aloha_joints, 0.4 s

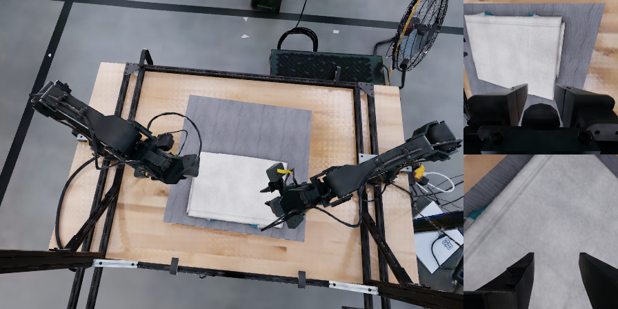R joints 29 90 66 -30 19 -17, -137 -78 169, 4 65 -76, 77 46 43, 33. L joints -25 83 85 -72 -10 -115, -113 168 241, 2 -38 -93, -2 93 -38, 33. Camera -305 20 1022, 32 2 -95, 9 -100 1
[-0.434, 1.452, 1.475, -1.253, -0.180, -2.011, 0.41, 0.498, 1.573, 1.149, -0.519, 0.334, -0.292, 0.41]

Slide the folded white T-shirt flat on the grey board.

[-0.418, 1.501, 1.463, -1.264, -0.206, -1.982, 0.42, 0.387, 1.497, 1.065, -0.494, 0.134, -0.477, 0.42]
